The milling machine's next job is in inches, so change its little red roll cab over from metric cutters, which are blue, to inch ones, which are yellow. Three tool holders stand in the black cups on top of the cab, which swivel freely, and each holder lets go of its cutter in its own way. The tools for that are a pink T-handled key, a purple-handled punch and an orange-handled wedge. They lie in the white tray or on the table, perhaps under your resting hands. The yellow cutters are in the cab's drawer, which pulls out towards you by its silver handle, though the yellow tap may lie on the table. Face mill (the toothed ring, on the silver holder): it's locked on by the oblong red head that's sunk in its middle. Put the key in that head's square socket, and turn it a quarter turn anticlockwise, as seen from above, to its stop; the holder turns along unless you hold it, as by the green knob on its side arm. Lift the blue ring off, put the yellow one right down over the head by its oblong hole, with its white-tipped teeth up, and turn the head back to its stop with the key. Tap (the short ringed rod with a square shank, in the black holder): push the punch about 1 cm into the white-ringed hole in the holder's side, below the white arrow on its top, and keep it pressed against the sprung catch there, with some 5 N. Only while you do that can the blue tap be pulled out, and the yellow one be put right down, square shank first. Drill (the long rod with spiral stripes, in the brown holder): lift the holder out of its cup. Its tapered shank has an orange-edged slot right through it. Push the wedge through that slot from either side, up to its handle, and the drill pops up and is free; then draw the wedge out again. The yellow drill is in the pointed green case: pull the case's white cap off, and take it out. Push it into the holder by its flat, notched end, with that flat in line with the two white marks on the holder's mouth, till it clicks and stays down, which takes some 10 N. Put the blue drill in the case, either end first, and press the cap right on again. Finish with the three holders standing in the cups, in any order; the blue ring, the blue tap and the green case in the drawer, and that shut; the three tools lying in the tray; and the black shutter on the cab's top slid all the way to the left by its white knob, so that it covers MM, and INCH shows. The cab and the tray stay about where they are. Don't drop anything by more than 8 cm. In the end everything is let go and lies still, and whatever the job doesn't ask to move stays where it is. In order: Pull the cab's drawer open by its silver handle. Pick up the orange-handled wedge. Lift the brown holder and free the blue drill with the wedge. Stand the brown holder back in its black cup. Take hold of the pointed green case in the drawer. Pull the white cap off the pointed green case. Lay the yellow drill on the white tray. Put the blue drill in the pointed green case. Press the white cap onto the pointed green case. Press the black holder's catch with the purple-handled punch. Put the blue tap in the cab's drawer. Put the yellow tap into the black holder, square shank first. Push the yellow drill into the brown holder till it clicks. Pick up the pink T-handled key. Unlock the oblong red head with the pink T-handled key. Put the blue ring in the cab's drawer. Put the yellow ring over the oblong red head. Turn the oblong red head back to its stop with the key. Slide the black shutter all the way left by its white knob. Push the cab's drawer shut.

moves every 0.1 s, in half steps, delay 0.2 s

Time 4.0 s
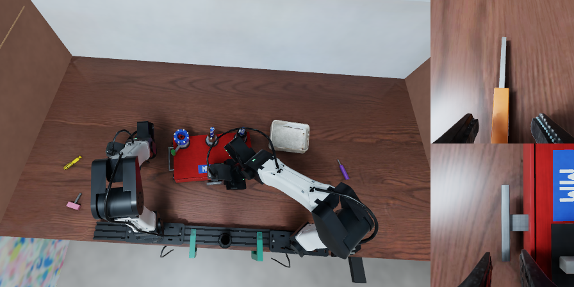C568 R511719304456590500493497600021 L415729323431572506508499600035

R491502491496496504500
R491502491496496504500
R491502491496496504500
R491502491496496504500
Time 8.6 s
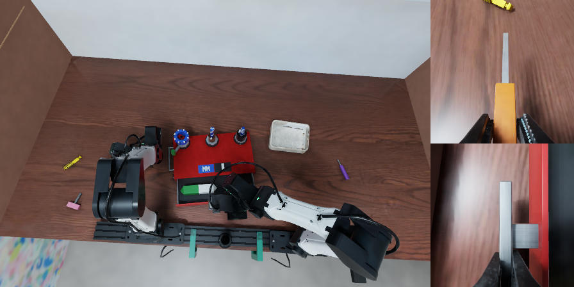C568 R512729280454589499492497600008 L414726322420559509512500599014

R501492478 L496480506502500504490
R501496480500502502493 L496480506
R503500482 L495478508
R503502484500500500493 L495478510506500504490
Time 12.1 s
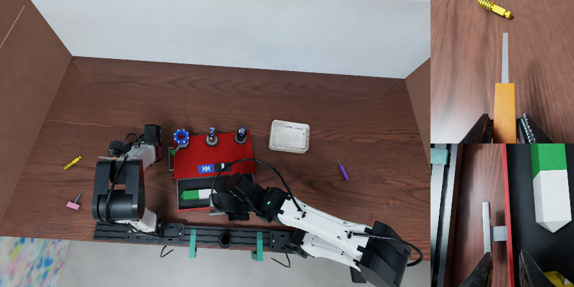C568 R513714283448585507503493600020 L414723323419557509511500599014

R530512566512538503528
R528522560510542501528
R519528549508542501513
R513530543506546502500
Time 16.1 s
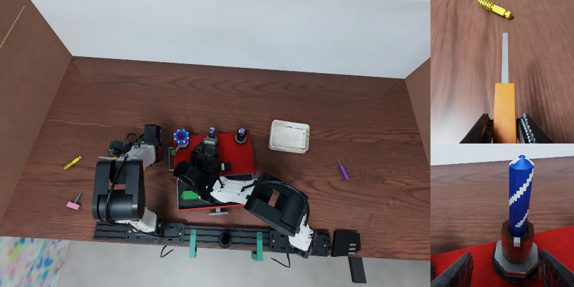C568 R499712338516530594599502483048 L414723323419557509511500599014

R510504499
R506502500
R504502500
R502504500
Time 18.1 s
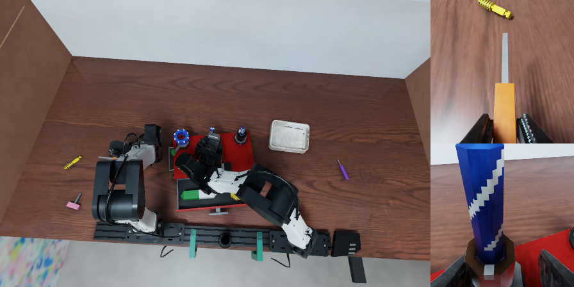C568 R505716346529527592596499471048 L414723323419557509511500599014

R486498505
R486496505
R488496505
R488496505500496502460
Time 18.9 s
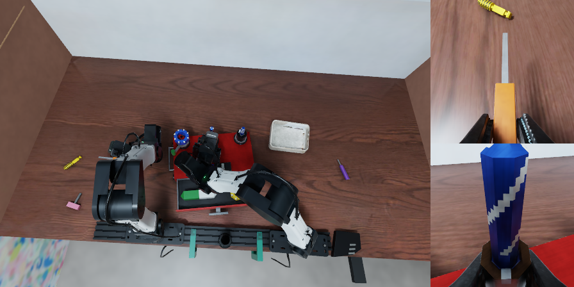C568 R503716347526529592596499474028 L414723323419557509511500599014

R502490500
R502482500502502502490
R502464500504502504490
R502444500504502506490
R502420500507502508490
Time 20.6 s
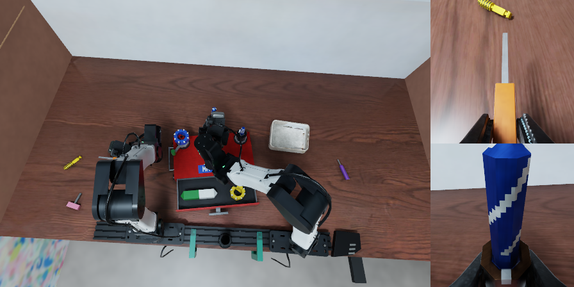C568 R502695358493527596599510505028 L414723323419557509511500599014

R439436522509434517490
R439430520511434519490 L502498502500502500490
R437420520513432521490 L504496504498504500490
R437420516512432523490 L519488509496512500490
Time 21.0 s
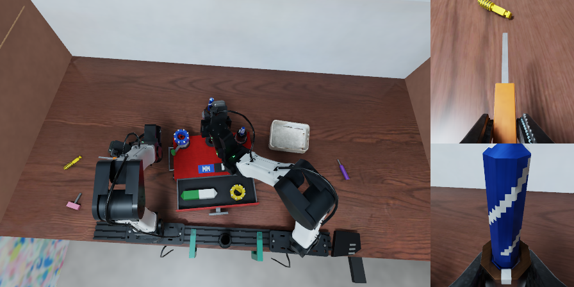C568 R499692364467527591594516529028 L414723323419557509511500599014

R437432512510432523490 L535478516494520500490
R440442504508434524490 L558464522492530501490
R444446498507438522490 L570454527492536499490
R449448491507446520490 L566458528496532498490
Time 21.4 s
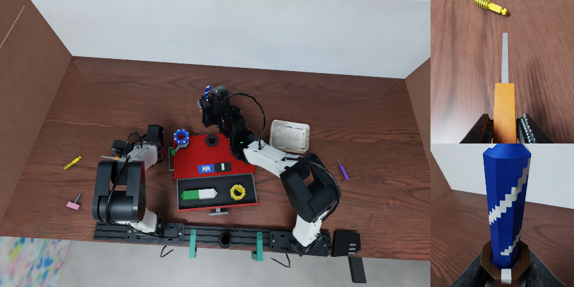C568 R494685371442520579581525553028 L418722323419558513519505598014

R453444491507448520490 L568460524494532496490
R455442493507448520490 L573460519490534495490
R463444492507452520490 L569462520492532495490
R467448492507450518490 L570458521492532497490
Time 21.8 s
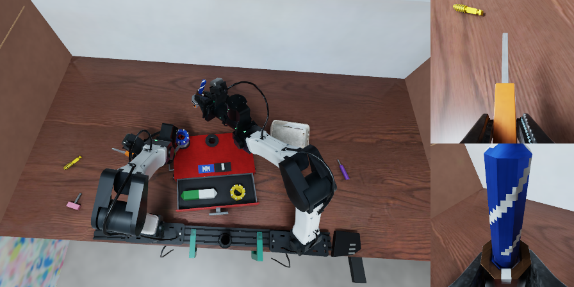C568 R489682374426515565566529569028 L430716325423560523536512592014

R465450490507448518490 L573456517488534499490
R469452486507452516490 L563460516490530499490
R471454482505450516490 L567458518492532499490
R471454482507448518490 L571458515486534499490
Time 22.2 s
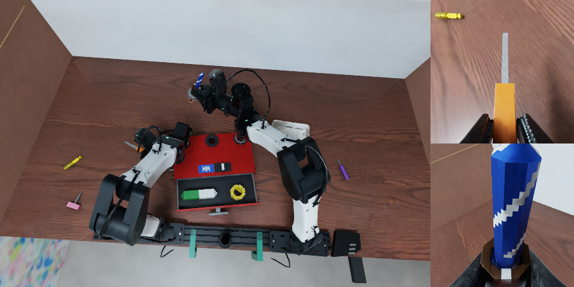C568 R486679377414509550550532580028 L441710328428562531552518584014

R477456481507454516490 L565464516488530499490
R482468477503452514490 L567464518488532499490
R486470473503450512490 L571464513484536501490
R488472473503454512490 L563470512486532503490
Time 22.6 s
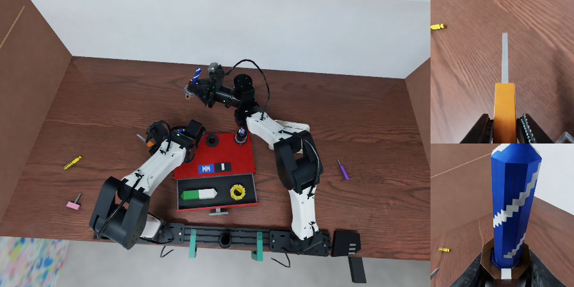C568 R484677378406502533532533589028 L451703329433564537564524573014

R494480468503454512490 L565470514486532503490
R496486466503452512490 L569468512482534503490
R498492466499456508490 L565470514484532501490
R502498464496454506490 L569470514484534501490
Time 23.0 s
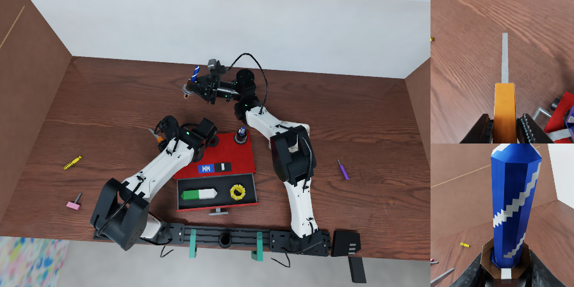C568 R483675378401494514512530595028 L461697331439567544575529560014

R505496460496452506490 L573468511482536503490
R505496462494458504490 L567472512482532503490
R506500464490466499490 L569472512482534503490
R506496468490472497490 L571470511482536503490
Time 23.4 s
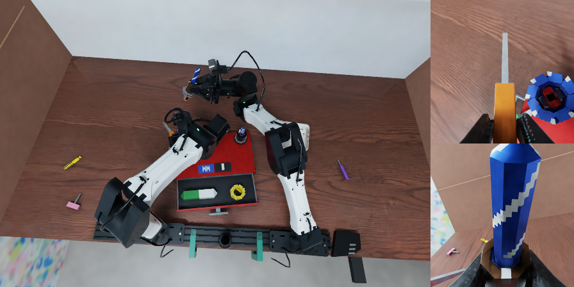C568 R483675374401487493490525596028 L471690333447570549583532545014

R504488472494478498490 L567474510484534503490
R503488482492486497490 L559476512484532503490
R501492492490492497490 L549480513486528505490
R502490494494496498490 L545482513488526505490
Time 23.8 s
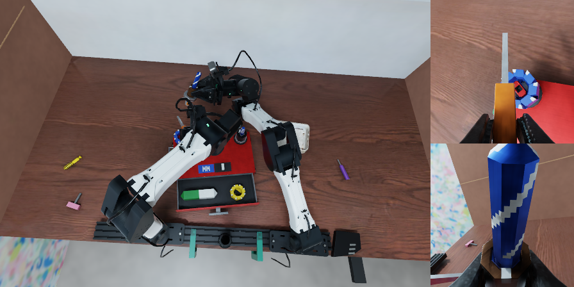C568 R484675371402487482479525595028 L481685335454572552589535529014

R502490496 L539486509488522507490
R500490498 L528494506490518505490
R500490498 L519496511494512502490
R500490498 L511496511496510502490
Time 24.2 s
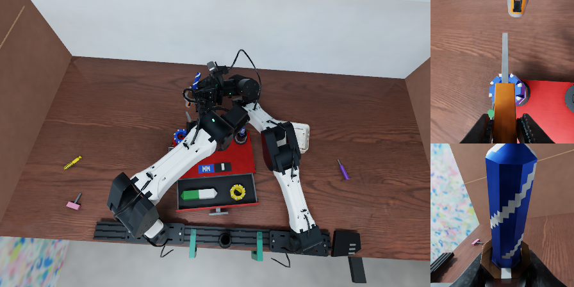C568 R484676370403488481478528593028 L486681337458574553591538519014

R500492498 L507494516498508502490
R500494500 L505494518498506502490
R500494500 L505494520498506500490
R500496500 L503496518
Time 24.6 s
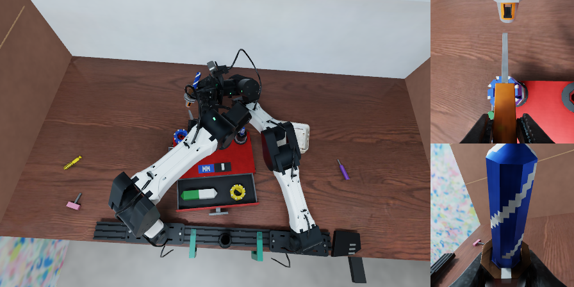C568 R484675370403488481478528593028 L487680338459574554591539515014

L499502514
L499504514
L499506512
L501506510
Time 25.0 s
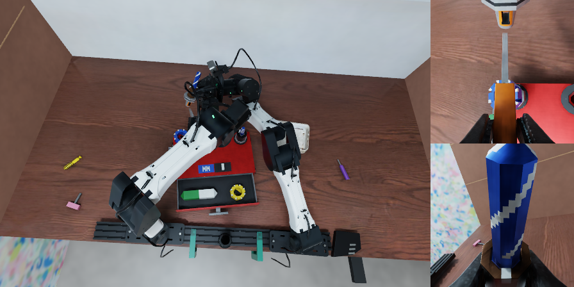C568 R484674370403487481478528593028 L487679339460574554591539514014

L501506508
L501506508
L501506508
L500506504
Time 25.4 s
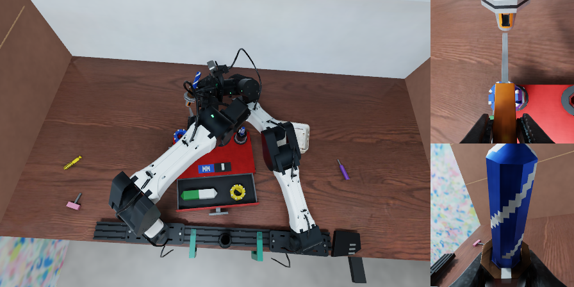C568 R484674370403487481478528593028 L486679340460574554591538514014

L502504502
hold
hold
hold
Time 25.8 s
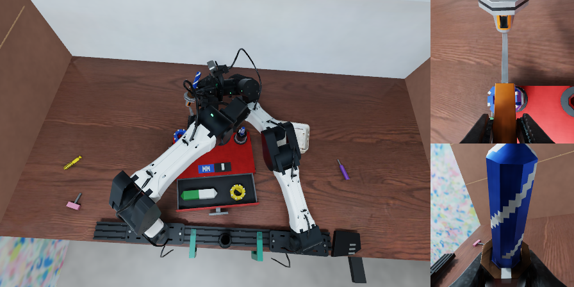C568 R484674370403487481478528593028 L487680340460575554591539513014

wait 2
L498496502502498502490
L496492502502496504490
L498488506
L501484510
L501484510504496502490
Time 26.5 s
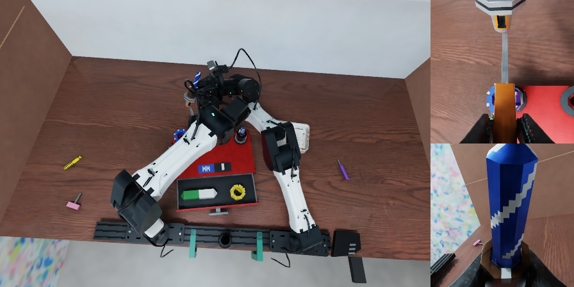C568 R484674370403487481478528593028 L487680341460575553591540513014

L496488506504496502490
L494490502
L492492503
L492492501
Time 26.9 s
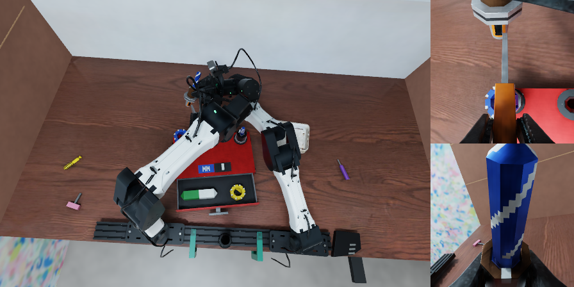C568 R484674370403487481478528593028 L488679342460575553591539513014

L492494501
L492494501
L494494500
L496494500
L498496500
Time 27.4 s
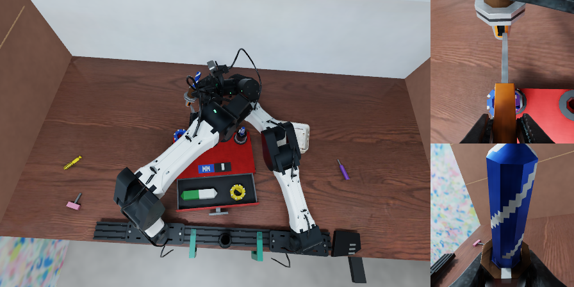C568 R484674370403487481478528593028 L487678342459574554591540514014

hold
hold
hold
L502502504498502500490
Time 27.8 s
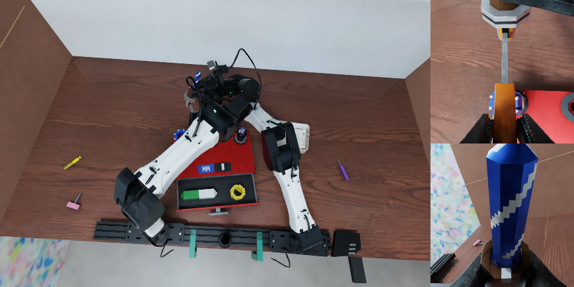C568 R484674370403487481478528593028 L487678342458573554590540515014

L505504510498506500490
L503506512
L501508512498504500490
L499510510
L499512510496502500490
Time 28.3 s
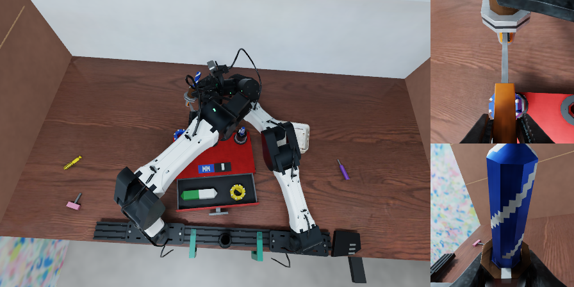C568 R484674370403487481478528593028 L487677343459573554590540516014

L497510508
L498508506
L500506504
L500506502
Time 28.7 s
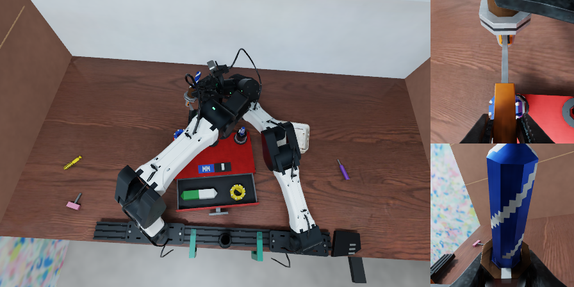C568 R484674370403487481478528593028 L486678344458573554590540515014

L500506502
L500506502
L500506500
L500506500
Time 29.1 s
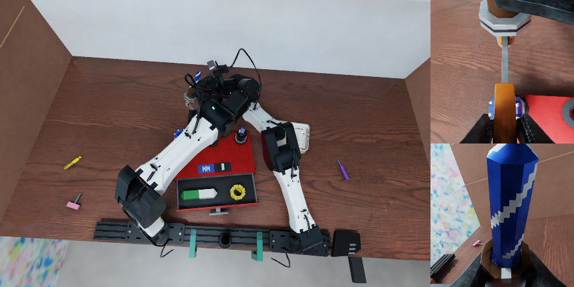C568 R484674370403487481478528593028 L486678345459574554590540515014

L500504498
L500504498
L500504498
L500504498
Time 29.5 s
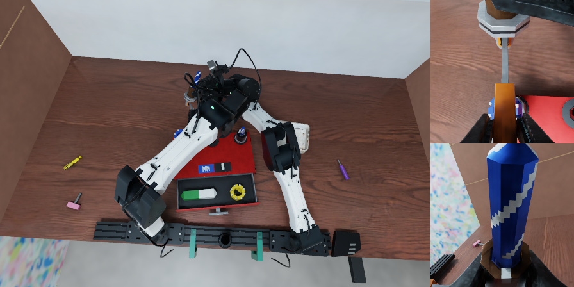C568 R484674370403487481478528593028 L486679345459574554591540515014

L500504498
L500504498
L500504498
hold
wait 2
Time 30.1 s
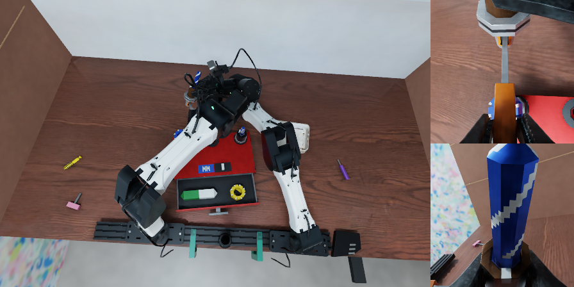C568 R484674370403487481478528593028 L486679345459574553590540514014

hold
L498500502
L496500506500500502490
L493502514
L491506521
L492510527
L490510533500502502490
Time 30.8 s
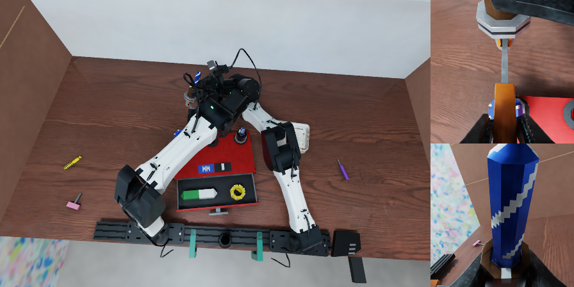C568 R484674370403487481478528594028 L486680346459574553591540514014

L488510535
L488510535
R498500496 L490510535
R498502496 L490508537
